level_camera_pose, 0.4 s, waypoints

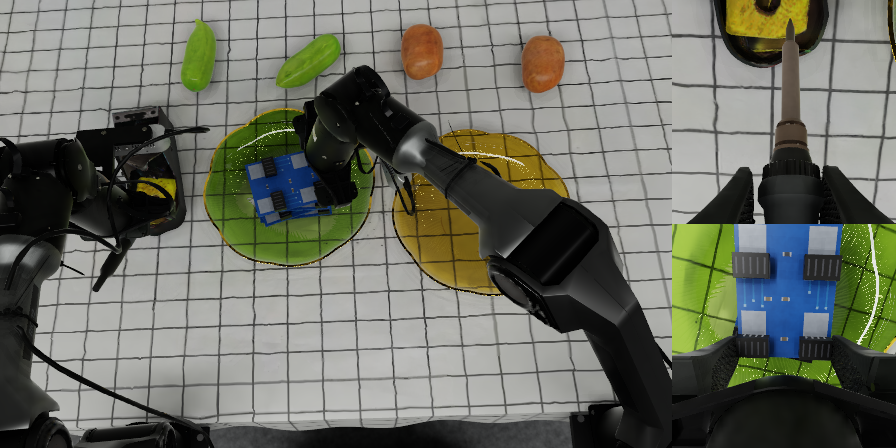R -64 795 364, -24 97 8, -30 -15 94, 77. L -291 717 260, -1 99 12, 100 0 6, 26. Camera 861, -5 94 34, 100 5 0
R484699341476597508470485594077 L427679315499599512600500506026

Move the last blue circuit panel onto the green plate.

R485699341478597508470485594060 L427679315499599511600500506000
